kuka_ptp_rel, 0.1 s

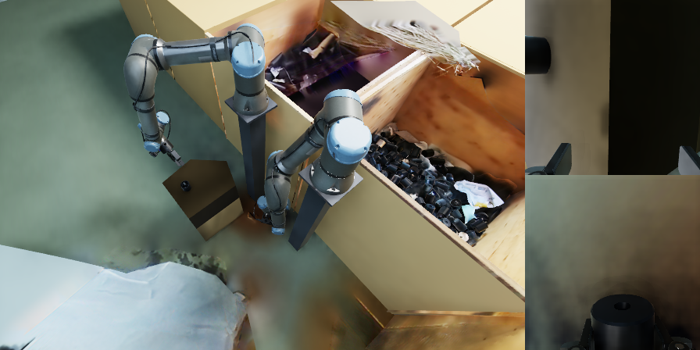R joints 44 -245 -30 -14 89 -77, -12 -21 35, 21 -22 -95, -48 82 -30, 47. L joints 52 -185 -71 -55 119 -60, -340 502 434, 13 -74 -67, -11 66 -75, 88. Camera -449 -400 1674, 31 38 -87, 78 -63 0

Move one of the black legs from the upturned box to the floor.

R: PTP_REL {A1 0.00, A2 -0.35, A3 0.68, A4 -0.25, A5 -0.02, A6 0.01}
R: GRIP(11.8)
